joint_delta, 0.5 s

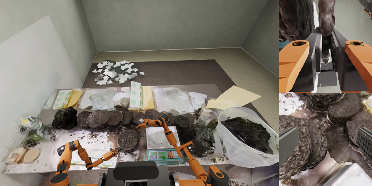R joints 144 -91 -117 -84 37 92 -11, 544 3 369, 42 49 -77, 76 -64 0, 71. L joints -136 -66 -106 -63 89 96 103, 384 159 228, 50 -87 2, -3 1 100, 9. Camera -60 -20 1447, 69 0 -73, -3 -100 -3

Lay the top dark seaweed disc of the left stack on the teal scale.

R500500500500500500500501 L551336428486437448619498
